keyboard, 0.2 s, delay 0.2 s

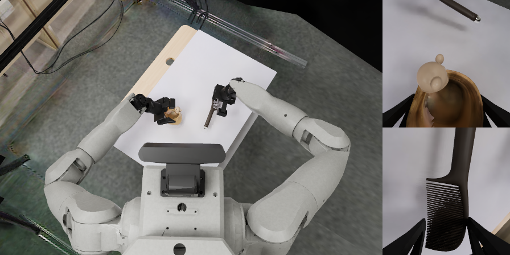R 134 1352 617, -27 94 19, -94 -30 18, 54. L -88 1377 544, 70 72 1, 4 -2 -100, 76. Camera 1445, 0 94 33, 100 0 0

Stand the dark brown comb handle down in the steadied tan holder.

R> a1 r6 i3 q2 j1 x12 L> d6 s14 e8 x41
